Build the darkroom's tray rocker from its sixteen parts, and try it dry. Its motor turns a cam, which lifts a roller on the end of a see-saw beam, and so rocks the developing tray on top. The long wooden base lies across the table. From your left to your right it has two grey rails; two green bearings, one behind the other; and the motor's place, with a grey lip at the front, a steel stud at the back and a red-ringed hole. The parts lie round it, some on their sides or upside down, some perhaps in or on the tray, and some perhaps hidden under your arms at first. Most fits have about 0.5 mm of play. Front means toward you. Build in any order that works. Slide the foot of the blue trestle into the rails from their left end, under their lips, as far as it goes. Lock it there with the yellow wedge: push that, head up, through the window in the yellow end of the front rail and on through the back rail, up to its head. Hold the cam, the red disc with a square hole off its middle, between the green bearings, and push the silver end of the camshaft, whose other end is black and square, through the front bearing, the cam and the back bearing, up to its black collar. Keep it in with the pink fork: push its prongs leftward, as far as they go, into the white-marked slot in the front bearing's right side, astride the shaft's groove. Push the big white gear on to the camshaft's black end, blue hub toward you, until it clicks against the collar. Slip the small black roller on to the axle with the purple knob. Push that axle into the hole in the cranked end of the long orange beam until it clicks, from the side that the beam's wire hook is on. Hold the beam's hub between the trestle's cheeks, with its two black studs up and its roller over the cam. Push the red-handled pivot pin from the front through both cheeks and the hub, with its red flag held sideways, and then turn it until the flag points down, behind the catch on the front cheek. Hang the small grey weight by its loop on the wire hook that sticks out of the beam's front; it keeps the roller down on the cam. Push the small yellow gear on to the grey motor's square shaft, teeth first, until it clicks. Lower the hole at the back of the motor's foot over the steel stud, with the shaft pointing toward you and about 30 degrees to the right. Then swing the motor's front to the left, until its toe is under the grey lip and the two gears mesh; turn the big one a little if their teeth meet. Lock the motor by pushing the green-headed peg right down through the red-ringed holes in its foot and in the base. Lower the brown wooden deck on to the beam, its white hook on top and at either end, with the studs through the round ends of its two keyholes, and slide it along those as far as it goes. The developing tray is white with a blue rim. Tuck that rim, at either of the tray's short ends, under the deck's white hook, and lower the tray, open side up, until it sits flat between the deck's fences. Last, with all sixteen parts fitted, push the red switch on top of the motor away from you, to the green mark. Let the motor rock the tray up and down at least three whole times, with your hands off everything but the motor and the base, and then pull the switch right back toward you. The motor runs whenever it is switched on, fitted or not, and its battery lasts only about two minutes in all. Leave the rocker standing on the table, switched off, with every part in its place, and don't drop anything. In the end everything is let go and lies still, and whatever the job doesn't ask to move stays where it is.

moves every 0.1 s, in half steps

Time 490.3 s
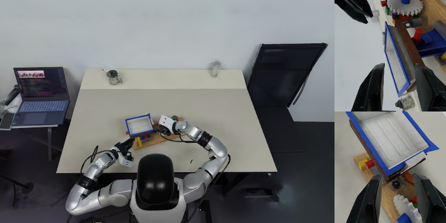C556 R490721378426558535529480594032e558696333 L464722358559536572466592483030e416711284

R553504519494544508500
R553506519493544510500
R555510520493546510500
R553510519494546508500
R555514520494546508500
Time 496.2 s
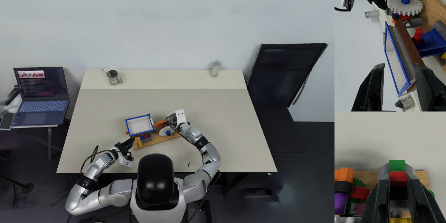C556 R517741405474555579595500531016e554711332 L464722358559536572466592483030e416711284

R499508502
R501508498
R499508497
R501508498
R501508498
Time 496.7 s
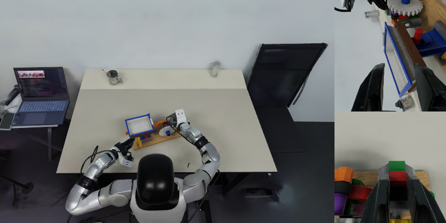C556 R517741405474555579595500532016e554711332 L464722358559536572466592483030e416711284

R501508498
R501508498
R501508498
R501508498
R501508498
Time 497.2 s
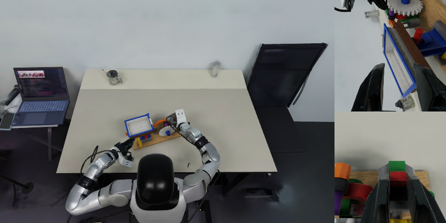C556 R517741405474555579595500532016e554711332 L464722358559536572466592483030e416711284

R501508498
R501508498
R501508498
R501508498
R501508498
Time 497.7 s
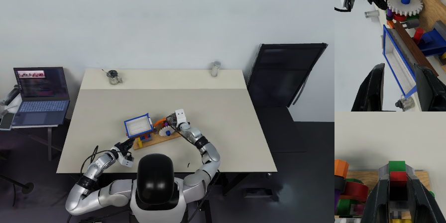C556 R517741405474555579595500532016e554711332 L464722358559536572466592483030e416711284

R501508498
R501508498
R501508498
R501508498
R501508498
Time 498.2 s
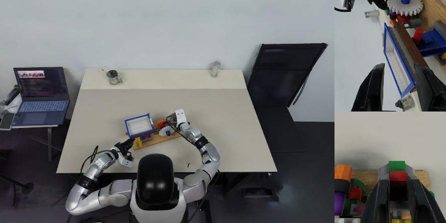C556 R517741405474555579595500532016e554711332 L464722358559536572466592483030e416711284

R501508498
R501508498
R501508498
R501508498
R501508498
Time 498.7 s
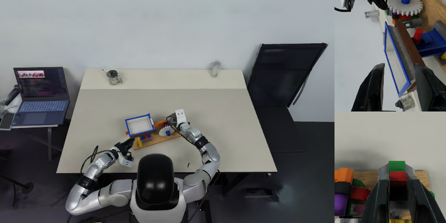C556 R517741405474555579595500532016e554711332 L464722358559536572466592483030e416711284

R501508498
R501508498
R501508498
R501508498
R501508498
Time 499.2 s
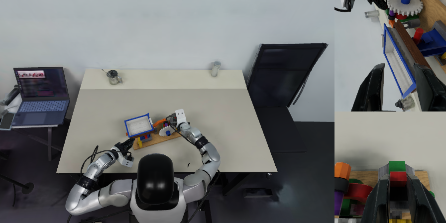C556 R517741405474555579595500532016e554711332 L464722358559536572466592483030e416711284

R501508498
R501508498
R501508498
R501508498
R501508498
R501508498
R501508498
R501508498
R501508498
R501508498
R501508498
R501508498
R501508498
R501508498
R501508498
R501508498
R501508498
R501508498
R501508498
R501508498
R501508498
R501508498
R501508498
R501508498
R501508498
R501508498
R501508498
R501508498
R501508498
R501508498
R501508498
R501508498
R501508498
R501508498
R501508498
R501508498
R501508498
R501508498
R501508498
R501508498
R501508498
R501508498
R501508498
R501508498
R501508498
R501508498
R501508498
R501508498
R501508498
R501508498
R501508498
R501508498
R501508498
R501508498
R501508498
R501508498
R501508498
R501508498
R501508498
R501508498
R501508498
R501508498
R501508498
R501508498
R501508498
R501508498
R501508498
R501508498
R503508493
R504508486
R506508487
R505506485
R507506484
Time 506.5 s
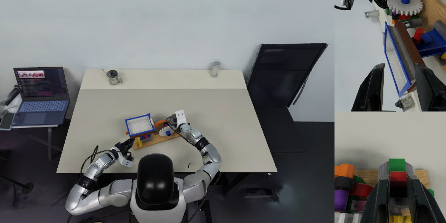C556 R517741403474555579595500532016e555712331 L464722358559536572466592483030e416711284

R507506484
R505506489
R503506493
R502506495
R502506495
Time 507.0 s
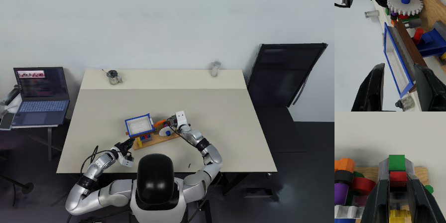C556 R517741402474555579595500532016e556712330 L464722358559536572466592483030e416711284

R504506495
R502506496
R502506496
R502506496
R501506498
R501504498
R501504498
R501504498
R501504498
R501504498
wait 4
R502502501
R501500503
R501500503499502502540
R501500503500502500540
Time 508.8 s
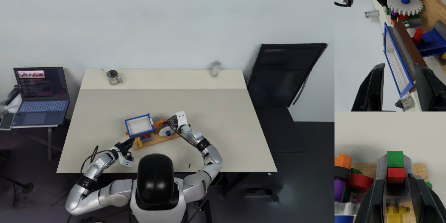C556 R518742402474556579595500531023e556712330 L464722358559536572466592483030e416711284

R498494505503500503531
R489492504503498503512
R485488504505496504500
R485490504503496503500
R488490503
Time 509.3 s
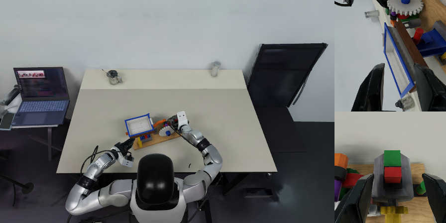C556 R519742402475557579595500530053e556712329 L464722358559536572466592483030e416711284

R493494501
R506478483
R511460466
R515446452
R517440453
